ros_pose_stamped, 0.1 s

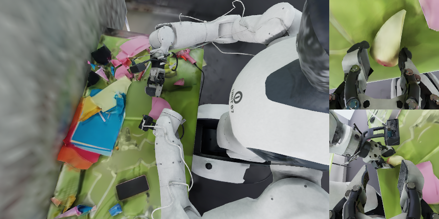R 389 -67 179, 0 96 -29, 64 -23 -74, 49. L 310 68 39, 0 -3 -100, -30 -95 3, 45. Camera 304 177 869, 4 -26 -97, -99 -14 0
right_pose: {position: {x: 0.3887, y: -0.0671, z: 0.1794}, orientation: {x: -0.756, y: -0.271, z: -0.202, w: 0.560}}
right_gripper: {position: 0.0491}
left_pose: {position: {x: 0.3100, y: 0.0679, z: 0.0391}, orientation: {x: 0.989, y: -0.150, z: 0.004, w: 0.016}}
left_gripper: {position: 0.0447}

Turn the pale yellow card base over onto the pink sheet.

right_pose: {position: {x: 0.3887, y: -0.0671, z: 0.1795}, orientation: {x: -0.757, y: -0.270, z: -0.202, w: 0.560}}
right_gripper: {position: 0.0479}
left_pose: {position: {x: 0.3068, y: 0.0653, z: 0.0388}, orientation: {x: 0.989, y: -0.148, z: 0.001, w: 0.020}}
left_gripper: {position: 0.0377}
